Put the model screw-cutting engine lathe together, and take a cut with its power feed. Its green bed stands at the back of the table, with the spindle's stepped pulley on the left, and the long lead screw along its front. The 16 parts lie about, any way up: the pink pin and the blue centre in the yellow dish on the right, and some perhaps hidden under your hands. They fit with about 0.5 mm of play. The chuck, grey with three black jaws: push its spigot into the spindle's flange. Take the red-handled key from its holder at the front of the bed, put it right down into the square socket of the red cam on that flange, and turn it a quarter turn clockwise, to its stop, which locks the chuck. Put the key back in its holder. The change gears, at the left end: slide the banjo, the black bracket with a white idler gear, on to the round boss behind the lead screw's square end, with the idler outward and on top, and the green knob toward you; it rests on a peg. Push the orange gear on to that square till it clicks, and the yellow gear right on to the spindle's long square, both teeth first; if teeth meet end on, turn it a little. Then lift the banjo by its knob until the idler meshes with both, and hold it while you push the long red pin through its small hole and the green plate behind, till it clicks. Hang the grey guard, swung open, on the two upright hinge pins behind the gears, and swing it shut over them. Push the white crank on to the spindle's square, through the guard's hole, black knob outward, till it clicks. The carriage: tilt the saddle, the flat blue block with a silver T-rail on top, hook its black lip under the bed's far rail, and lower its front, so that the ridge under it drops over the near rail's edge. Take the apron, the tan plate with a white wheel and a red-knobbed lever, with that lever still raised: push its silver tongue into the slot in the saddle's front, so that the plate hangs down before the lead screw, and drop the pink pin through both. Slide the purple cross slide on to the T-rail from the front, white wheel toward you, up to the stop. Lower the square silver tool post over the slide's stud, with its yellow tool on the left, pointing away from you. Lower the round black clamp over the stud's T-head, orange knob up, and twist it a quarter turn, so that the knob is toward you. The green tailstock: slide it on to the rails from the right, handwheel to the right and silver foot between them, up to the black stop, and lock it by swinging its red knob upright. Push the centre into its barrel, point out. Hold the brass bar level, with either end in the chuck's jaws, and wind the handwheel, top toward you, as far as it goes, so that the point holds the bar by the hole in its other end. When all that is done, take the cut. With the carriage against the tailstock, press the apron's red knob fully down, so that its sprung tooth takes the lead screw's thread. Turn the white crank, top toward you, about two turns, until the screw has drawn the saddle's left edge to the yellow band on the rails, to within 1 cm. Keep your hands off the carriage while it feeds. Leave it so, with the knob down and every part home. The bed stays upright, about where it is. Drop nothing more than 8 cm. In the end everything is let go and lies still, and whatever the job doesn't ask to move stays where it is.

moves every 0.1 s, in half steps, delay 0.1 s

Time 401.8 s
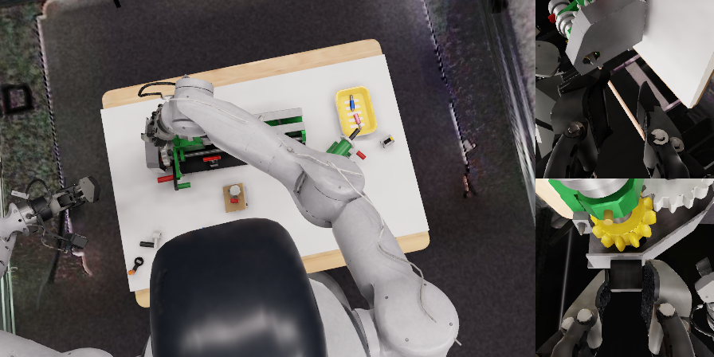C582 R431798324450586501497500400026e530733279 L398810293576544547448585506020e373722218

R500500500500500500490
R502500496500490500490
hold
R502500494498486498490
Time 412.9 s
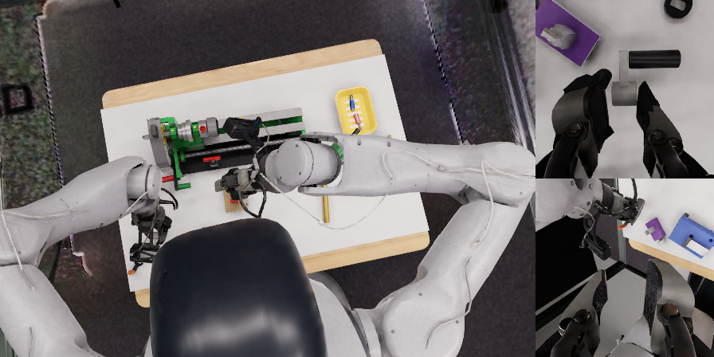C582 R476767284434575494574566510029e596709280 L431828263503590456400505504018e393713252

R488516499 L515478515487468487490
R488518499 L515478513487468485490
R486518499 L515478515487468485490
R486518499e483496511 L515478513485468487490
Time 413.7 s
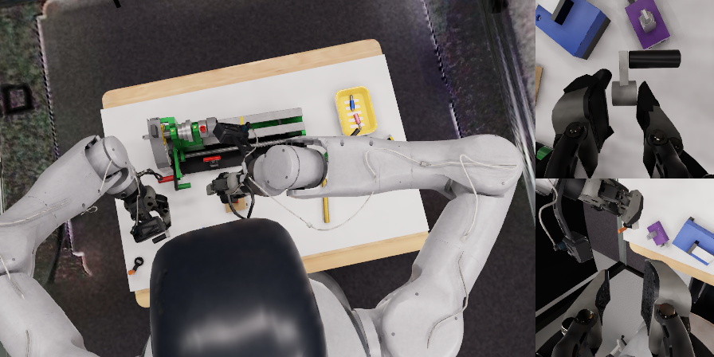C582 R470773283434575494574567509026e590710284 L439817269544575450413522457018e389716248

R492514499 L513480513487468487490
R492512499 L515478513487470487490
R492514499 L515478511485470487490e493504489
R492514499 L515478511485468487490
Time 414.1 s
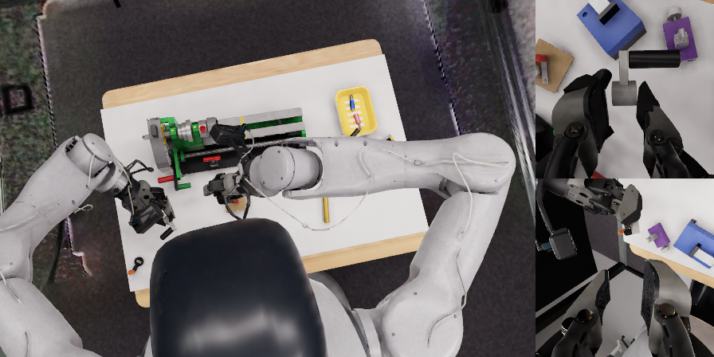C582 R468775283434575494574567509026e588711284 L443812272562564455428525436018e387718245

R492512501 L511480511485468487490
R492512501 L513480513487468487490
R492512501 L515478511487468487490
R494514500 L517478511485470485490
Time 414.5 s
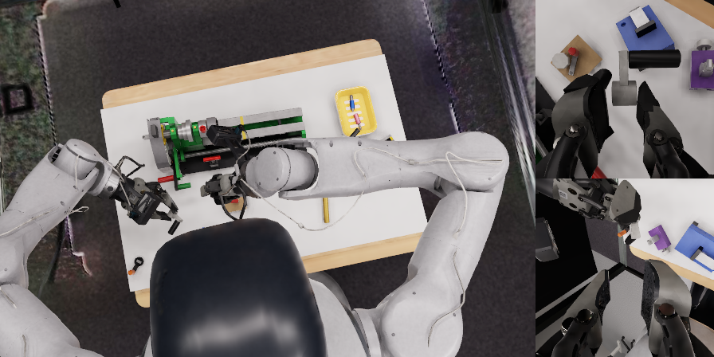C582 R467777283434575493574567509026e586712285 L446806275578553466448524418018e384719241

R494512500 L517478511485470485490
R496510500e492496505 L515478511485468487490
R496510502e492494505 L515478509485468487490
R496508504 L517478509487470485490
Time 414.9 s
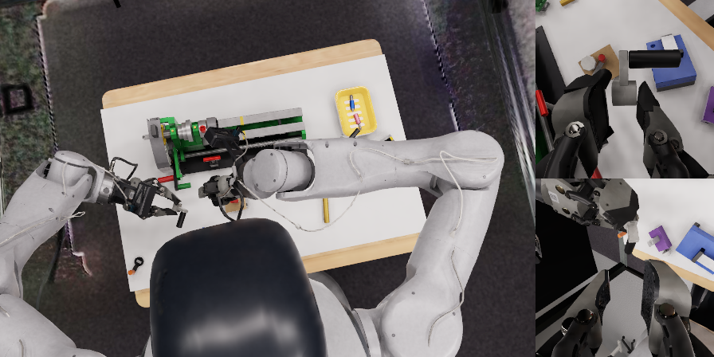C582 R465778282434575493574567509026e585713286 L449801279589541480471519406018e381721236

R494508502 L517478509487470485490
R496508502 L515480509487472487490
R498508500 L512484505489478489490
R498508500 L510488503491482491490
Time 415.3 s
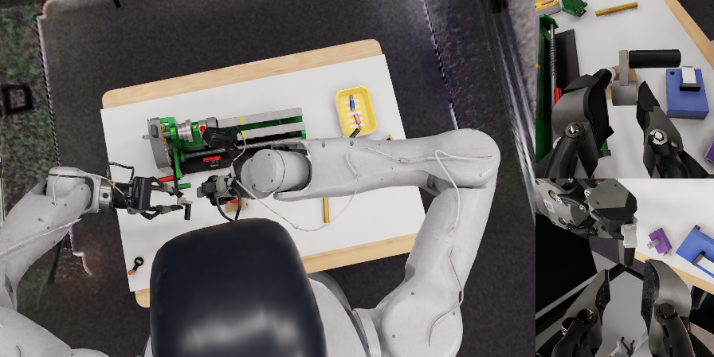C582 R465779283434575494574567509026e584712286 L453796282595530497493512401018e378722229

R498506500 L506494500494490496490
R498506502 L506496500494492496490
R498506502 L506492504494488496490
R498506502 L506492500492486495490e493492491
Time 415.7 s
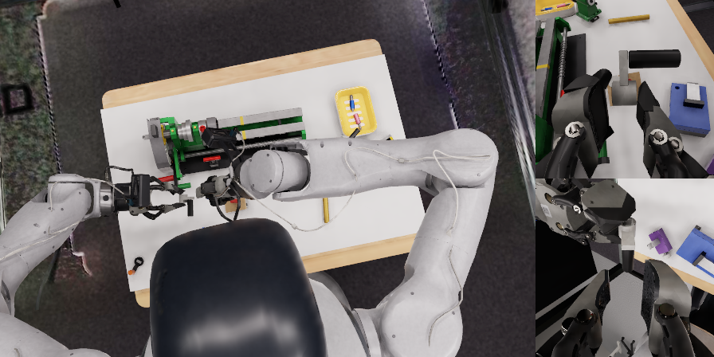C582 R464780283434575493574567509026e583713287 L454793283596526504502508400018e376722226

R500506500 L508492503495486494490e493492493
R500506500 L506496500494490496490
R500504500 L502500498496496498490
L500504496
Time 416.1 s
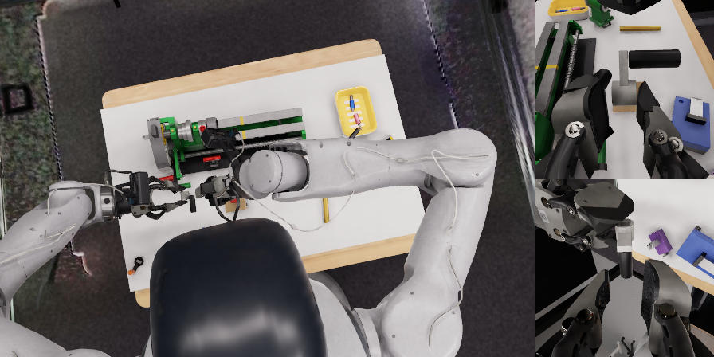C582 R464780282434575493574567509026e583713287 L455791284597522512511504401018e375721225

R500504502 L500504496
R500504502 L500504496
R500504502 L500504496
L500504496
L500504496
L500504498
L500504498
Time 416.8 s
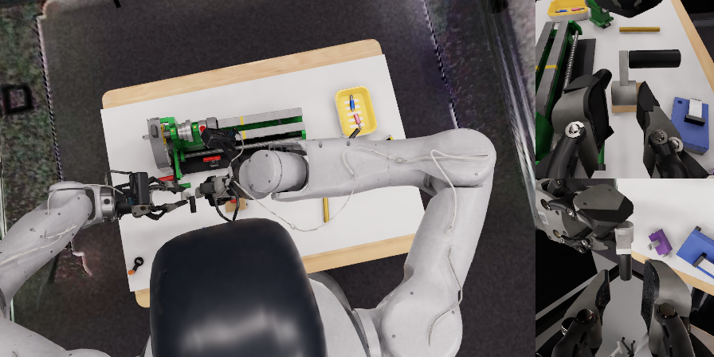C582 R464781283434575493574566509026e582713287 L455791284597522512511503401018e375721225

L500504498
L500504498
L500504498
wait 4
R496504500
R492508501502500498500
R490510499
R488508499
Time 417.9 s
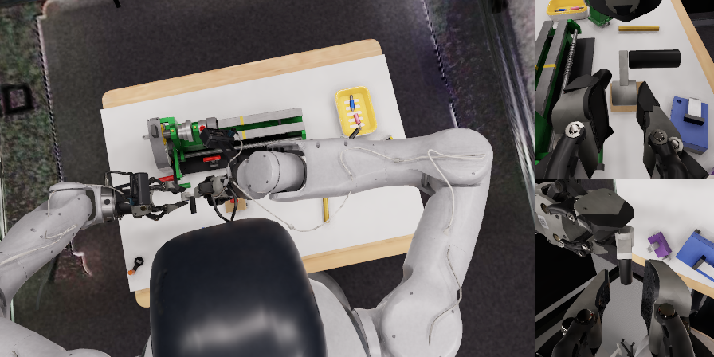C582 R463782283434575494575566509026e581714287 L455792284597522512511503401018e375721225

R492506499
R492506499500498500500
R490508499
R490510497500498498500
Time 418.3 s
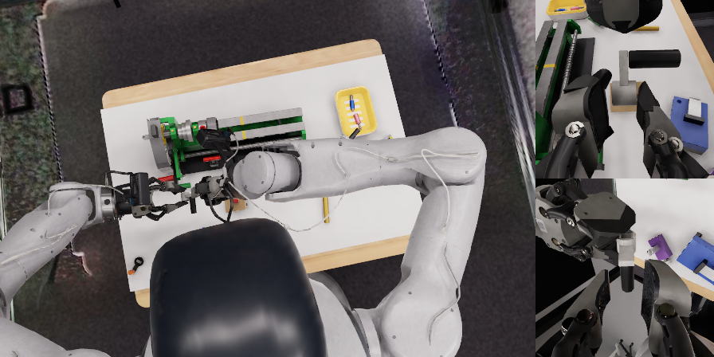C582 R461783283434575494575566510026e579715288 L455792284597522512511503401018e375721225

R490510497
R490510499
R490512499
R490510497
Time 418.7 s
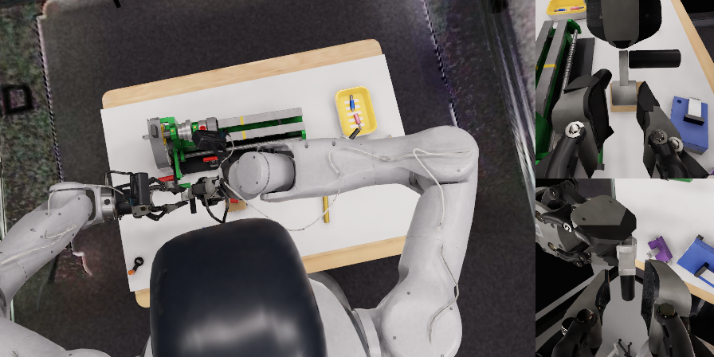C582 R459785283435576494575565511026e577715288 L455792284597522512511503401018e375721225

R494508498
R492508499
R492510499
R494506498
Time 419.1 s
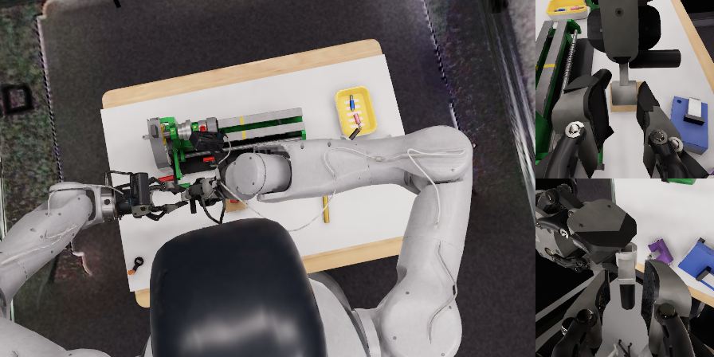C582 R457787283435576494575565511026e575717289 L455792284597522512511503401018e375721225

R496506498
R494506500
R496504500
hold
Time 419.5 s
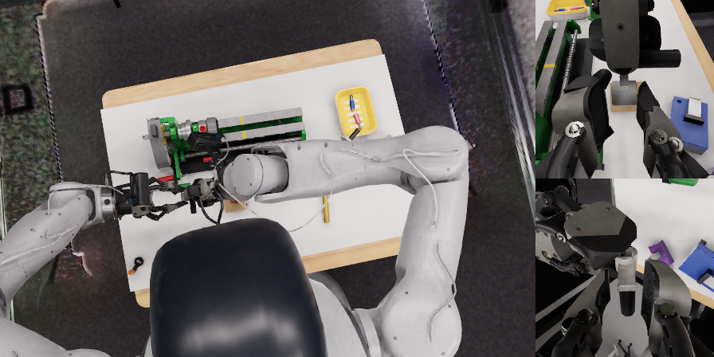C582 R456788283435576494575565511026e574717289 L455792284597522512511503401018e375721225

hold
hold
R500500500502500500474
R500500500502500500474
R500500496500500500487
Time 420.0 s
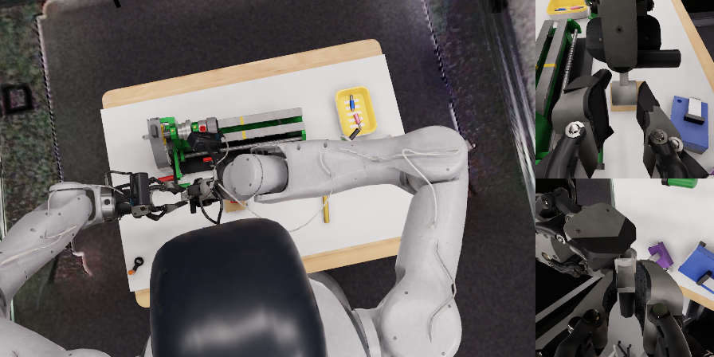C582 R456789283435576494575565511014e573717289 L455792284597523512511503401018e375721225

R500498498500500500487
R500498498500500500487
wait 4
L500500500500500500514
L500500500500500500512
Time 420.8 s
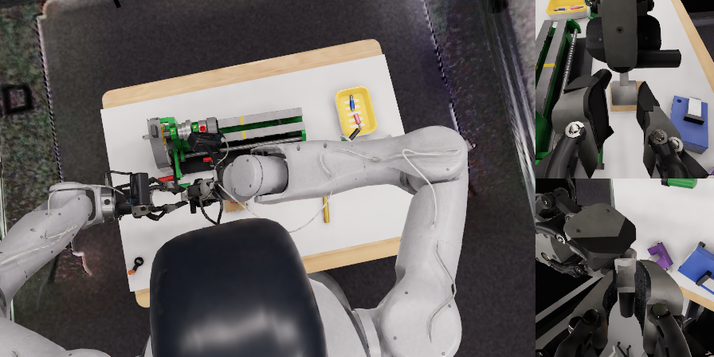C582 R456789283435576495575565511014e573717289 L455792284597523512511503401019e375721225

L500500500500500500510
hold
hold
hold
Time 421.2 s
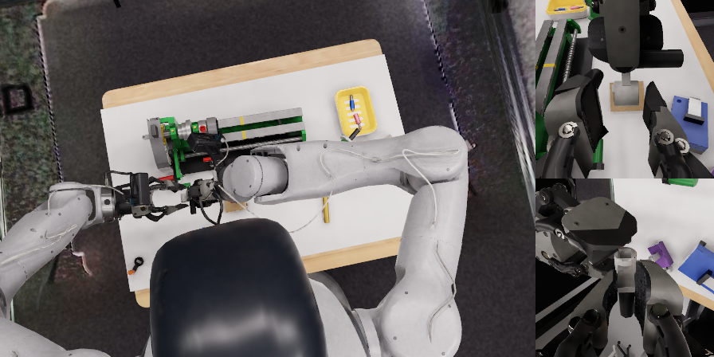C582 R456789282435576494575565511014e574717289 L455792284597523512511503401030e375721224

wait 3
L478494498
L454490494
R498500502507494513490 L450494494498494498500
R498500502514490525490 L462496495497488492500
R508510497514490525490 L481502488491482483500
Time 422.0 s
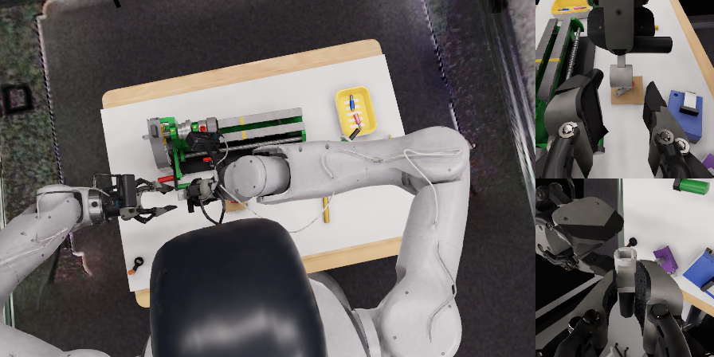C582 R455787283430571496569570516014e575718288 L449790283597520514514502401030e374720222

R508512495514488525490 L493508485488476479500
R506510496512492521490 L497512482488476477500
R508512501507496513490 L499510482490476477500
R506510500507496513490 L499510484488476477500
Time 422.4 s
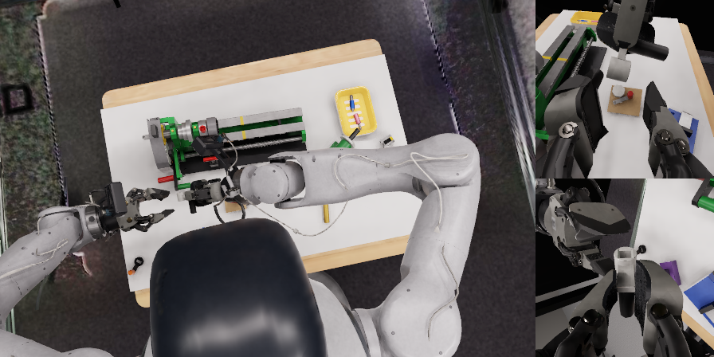C582 R455788283418558497555579528014e580720286 L447790280596506529529492405030e373723217

R504508500509494513490 L501508482488476475500
R506510500507494513490 L501508482490476475500
R504508502507496513490 L501508482488476477500
R504510500513494517490 L499508484488476477500
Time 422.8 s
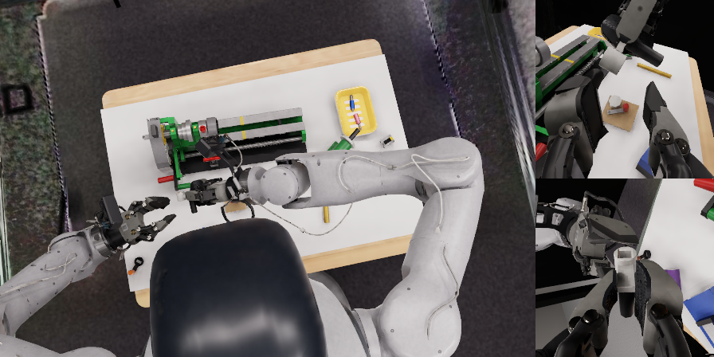C582 R455788283413549496544582535014e582722284 L447791277589492546543478413030e375728213

R504508498516490525490 L501506484490476475500
R506512500510492521490e509528485 L501508484490476475500
R506514502507496513490e505524486 L501508484488476477500
R502506502507496513490 L501508484488476477500
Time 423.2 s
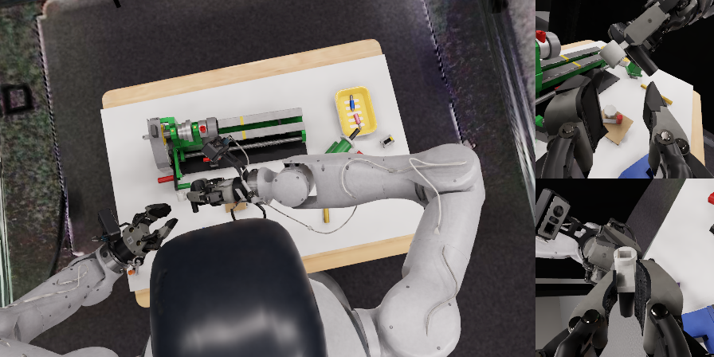C582 R455788283406535494529584545014e583726282 L447792275576482562553463424030e377734209

R502504502509494515490 L501506482490478475500e517532463
R502506502509494513490 L501508482490478475500e519532459
R500506498507496513490 L497508484488474475500
R498506496511492519490 L499508484488474475500
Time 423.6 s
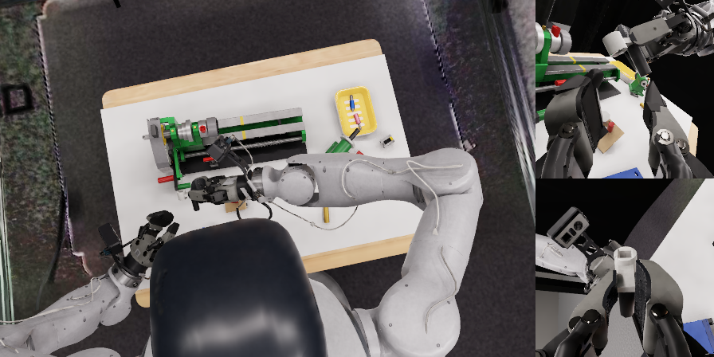C582 R456788284403525493518584551014e583729281 L447794272560475576557448437030e381740203

R500508496516490525490 L503506484490476475500
R500510500512492521490 L505504492492480479500
R500510498507494515490 L506500500491484483500e521520462
R496504500505496510490 L507496509495490492500e515514463
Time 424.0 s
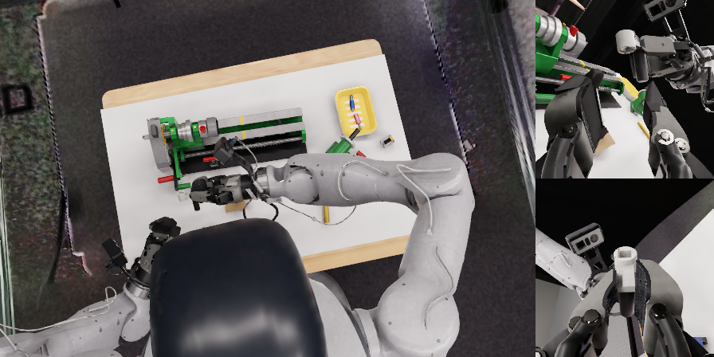C582 R456788283401511488501580560014e581733279 L447795270543472586557434450030e385744199

R498504498504498506490 L503496510
R498502498504498504490 L503494514
R498500498504498504490 L505494514
R496500498504498504490 L505494516
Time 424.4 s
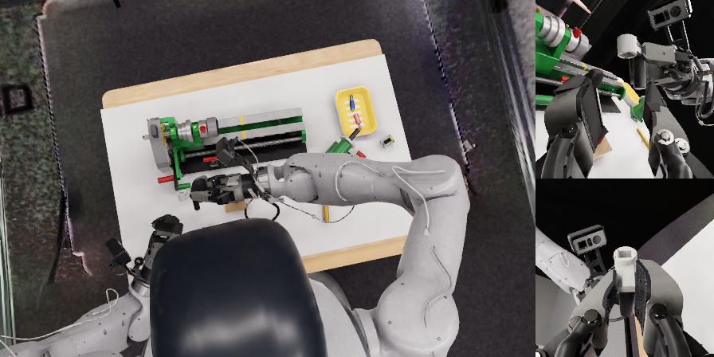C582 R456789284401506487497578562014e579735279 L448794271539473588557432454030e386746195

R496500498502498504490 L505494516e509506487
L503494510e510506481
L498498502
Re500510494
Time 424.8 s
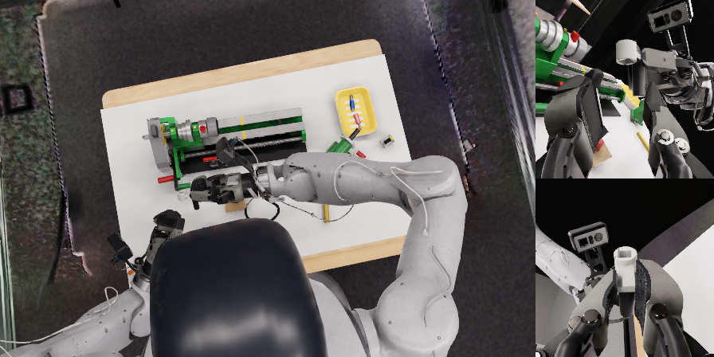C582 R456789284401504486495578563014e579736279 L449793274539473588557432453030e387746193

Re500508494
hold
R502504500
R502504500
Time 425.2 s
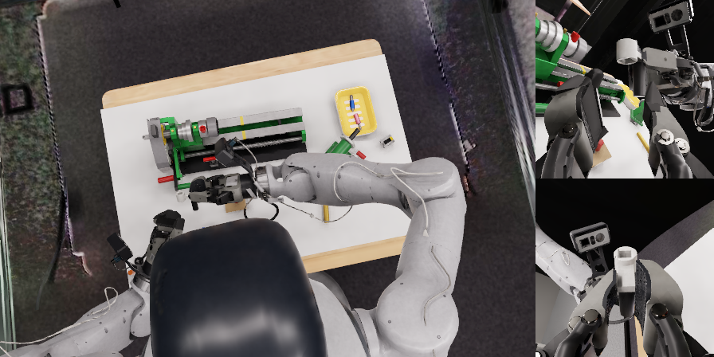C582 R455788283401504486494578563014e579737278 L449793274539473588557432453030e387746193

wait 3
L502498506
L505496510
L505492514
L505490516
L503492512
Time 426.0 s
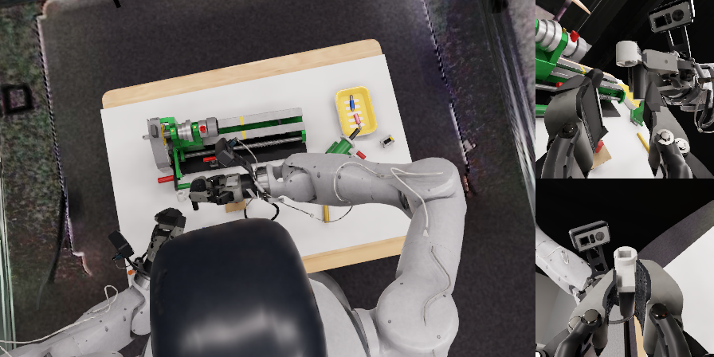C582 R455789283401504486494578563014e579737278 L450793275540473588557432454030e387747193

L503492510500500502500e503502488
L503492512e503502488
L503492512
L505494512
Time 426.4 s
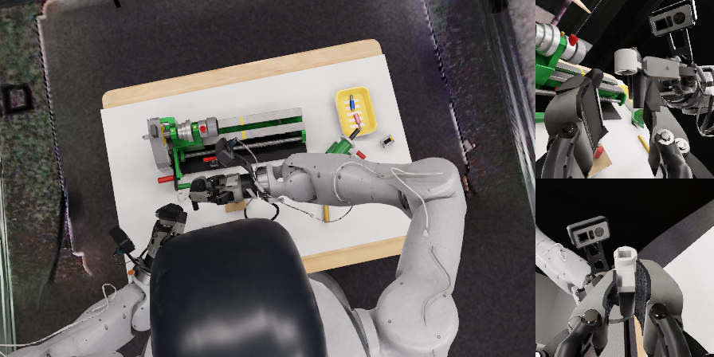C582 R456789283401504486494578563014e579737278 L451792277540474588557433454030e388747192

L505492514
L505492516
L505492516
L503494512
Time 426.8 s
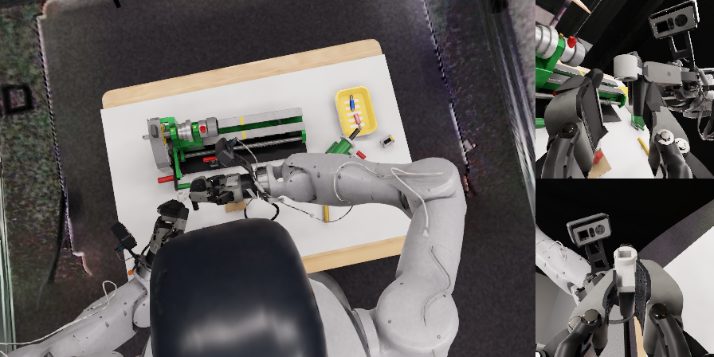C582 R456789283401504486494578563014e579737278 L452791280540474588557432454030e388747193

L503492512
L505492514
L503494510
L501494508
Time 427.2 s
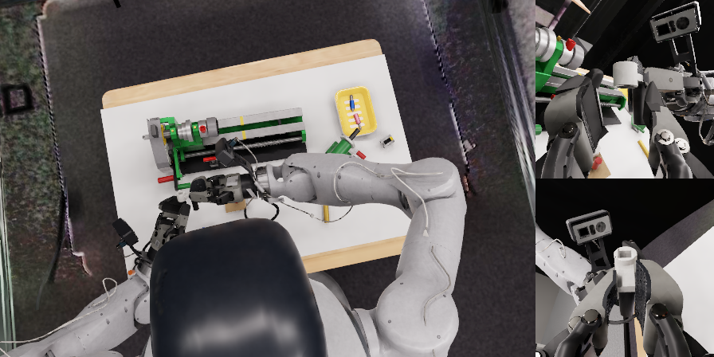C582 R456789283401504486494578563014e579737278 L453791282540474588557432454030e388747193

L503496510
L501496508
L500496506
L498498504
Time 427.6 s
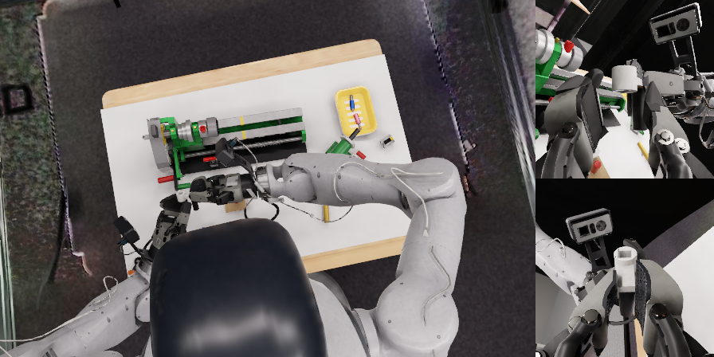C582 R456789283401504486494578563014e579737278 L453790283540474588557432454030e388748194

L498498504
L498498502
L498498502
L498498502
L500498502
L500498502
L498498502
L498498502
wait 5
L500498502500500500470
L500498500500500500470
L500500500500500500483
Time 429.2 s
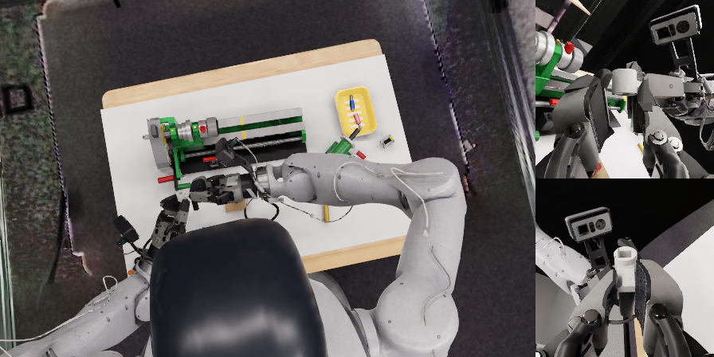C582 R456789283401504486494578563014e579737278 L453790283540474588557432454017e388748194

L500500500500500500483
L500500500500500500483
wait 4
R500500500500500502514
R500500500500500502512
R500500500500500500509
hold
